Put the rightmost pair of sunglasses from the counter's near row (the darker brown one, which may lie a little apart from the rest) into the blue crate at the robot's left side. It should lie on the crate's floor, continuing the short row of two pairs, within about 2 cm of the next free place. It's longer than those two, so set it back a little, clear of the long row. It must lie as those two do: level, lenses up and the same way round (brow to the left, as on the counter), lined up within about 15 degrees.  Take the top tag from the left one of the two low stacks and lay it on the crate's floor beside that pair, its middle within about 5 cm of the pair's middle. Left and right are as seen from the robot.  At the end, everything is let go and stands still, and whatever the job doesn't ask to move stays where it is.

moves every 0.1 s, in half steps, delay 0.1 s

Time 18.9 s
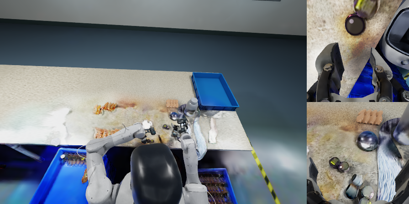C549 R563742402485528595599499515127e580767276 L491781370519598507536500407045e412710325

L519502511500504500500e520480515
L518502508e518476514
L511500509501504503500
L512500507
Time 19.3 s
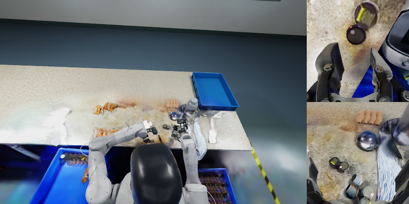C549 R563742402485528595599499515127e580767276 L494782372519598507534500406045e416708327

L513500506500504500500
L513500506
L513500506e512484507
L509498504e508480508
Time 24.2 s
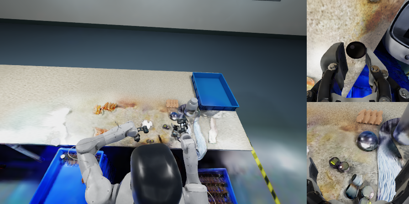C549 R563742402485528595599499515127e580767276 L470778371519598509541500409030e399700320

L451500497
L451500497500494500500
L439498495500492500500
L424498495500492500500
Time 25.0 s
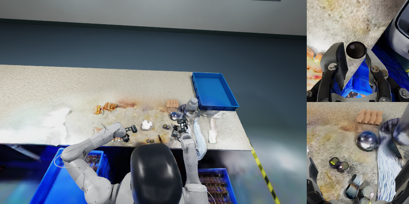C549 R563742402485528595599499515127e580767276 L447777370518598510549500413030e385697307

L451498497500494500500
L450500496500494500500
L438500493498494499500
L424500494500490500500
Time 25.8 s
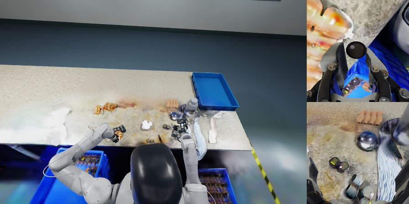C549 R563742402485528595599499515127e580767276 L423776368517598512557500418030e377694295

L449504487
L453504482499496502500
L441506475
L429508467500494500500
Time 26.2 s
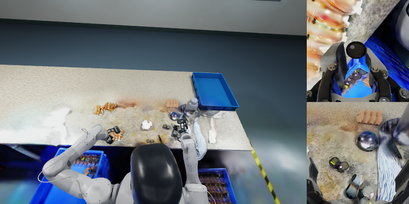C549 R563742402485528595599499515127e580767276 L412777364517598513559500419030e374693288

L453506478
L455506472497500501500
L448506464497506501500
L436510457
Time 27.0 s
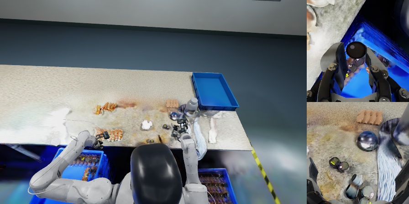C549 R563742402485528595599499515127e580767276 L392779351517598512557500418030e370689272

L465510461
L467510460497504501500
L460510450498506499500
L449512441498504499500
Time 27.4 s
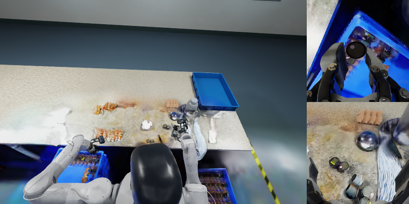C549 R563742402485528595599499515127e580767276 L384781343518598512554500416030e369687265

L467510460
L467510460499502502500
L458510451
L448514438497502501500e504472471
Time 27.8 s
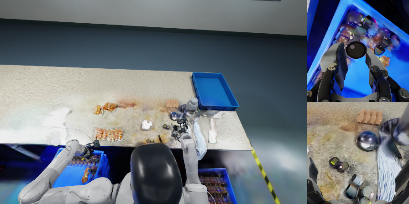C549 R563742402485528595599499515127e580767276 L377783334518598512552501415030e369684259

L465510459e504476486
L464512458497504501500
L458514451
L445518440497502501500
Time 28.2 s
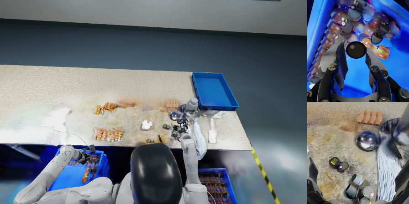C549 R563742402485528595599499515127e580767276 L369785325519598511549501413030e370681255

L464512458
L468522462497504501500
L466536457499508502500
L458544447497508501500e499492513
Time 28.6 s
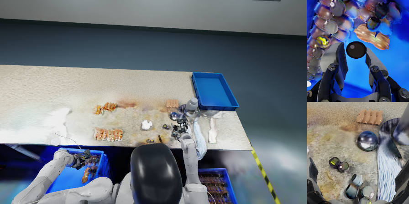C549 R563742402485528595599499515127e580767276 L362790317518598510545501411030e370679253

L472528464e500492515
L475536472497510501500
L481546479500516500500
L483548473497512501500
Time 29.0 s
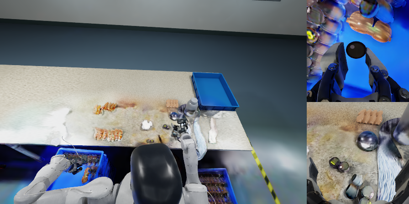C549 R563742402485528595599499515127e580767276 L357797311520598509538501408030e370680256

L485538478497510501500
L489526484497508501500
L491522490499506502500
L494522493500506500500
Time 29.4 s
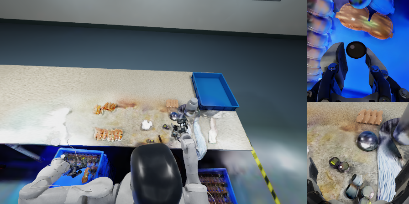C549 R563742402485528595599499515127e580767276 L354803308519598507532501405030e370683259

L495520491
L494516493497504501500
L496514494
L498514495500504500500
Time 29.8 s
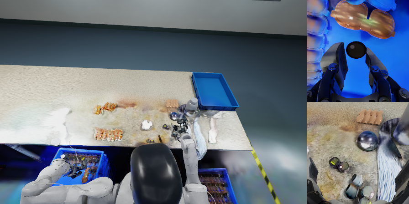C549 R563742402485528595599499515127e580767276 L354806307520598506530500405030e369684261

L496514494
L494514493500504500500
L497508497
L499504497
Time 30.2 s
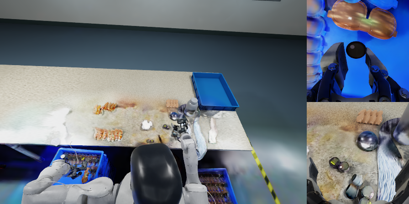C549 R563742402485528595599499515127e580767276 L353808307520598506528500404030e369686262

hold
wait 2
L503514499
L503524499
L505526498
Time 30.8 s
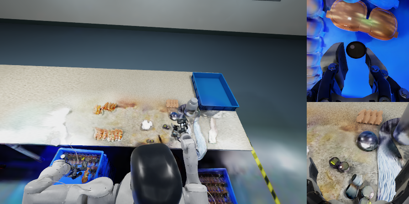C549 R563742402485528595599499515127e580767276 L354811307520598506527500404030e369687263

L503518497
L503514499
L500514500
L501514498
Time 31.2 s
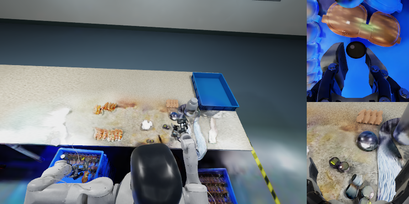C549 R563742402485528595599499515127e580767276 L354814307520598506527500404030e369689265

L503512499
L503512499
L502512501
L501508498
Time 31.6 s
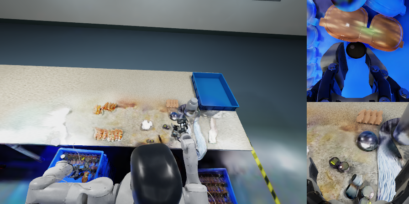C549 R563742402485528595599499515127e580767276 L355816307520598506527500404030e369690266

L499502497
hold
hold
L498500499500500500514
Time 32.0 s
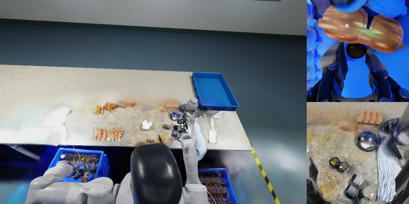C549 R563742402485528595599499515127e580767276 L355817307520598506527500404030e369690266

L498500499498500499509
L498500499499500502505
hold
L504498502
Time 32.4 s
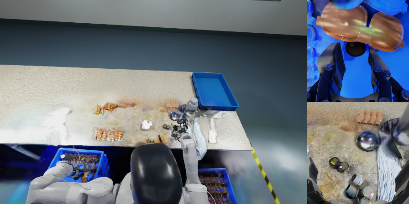C549 R563742402485528595599499515127e580767276 L355817306520598505527500404039e369690266

hold
L499480502
L501460503
L494432504500494500500
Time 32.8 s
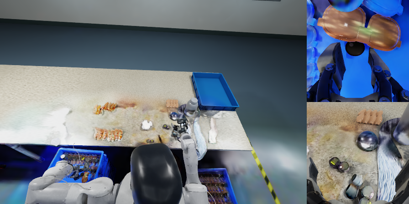C549 R563742402485528595599499515127e580767276 L355813306520598505527499404039e369687263

L494412504500490500500
L486402507502484501500
L485404509503480499500
L484420506504482502500
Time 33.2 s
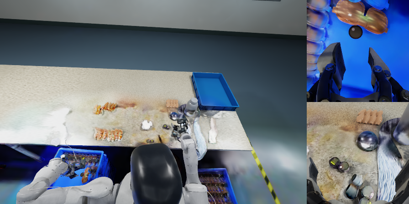C549 R563742402485528595599499515127e580767276 L353794306520598507538498408039e370679255

L489438506503486503500
L497468503500494500500e506476496
L498490504e502486510
L497502497
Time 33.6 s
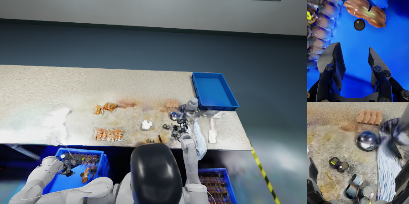C549 R563742402485528595599499515127e580767276 L351786307519598509544499410039e372674251

hold
hold
hold
hold
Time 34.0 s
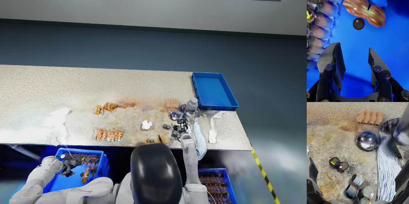C549 R563742402485528595599499515127e580767276 L351787307519598509544499410039e372673252

hold
hold
hold
hold
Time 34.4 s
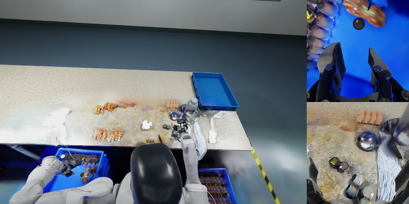C549 R563742402485528595599499515127e580767276 L351787307519598508544499410039e372674252

hold
hold
hold
hold
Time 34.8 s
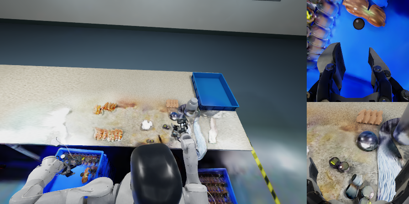C549 R563742402485528595599499515127e580767276 L351787307519598508544499410039e372674252

hold
hold
hold
hold
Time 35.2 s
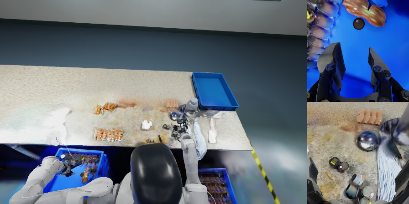C549 R563742402485528595599499515127e580767276 L351787307519598508544499410039e372674252

done
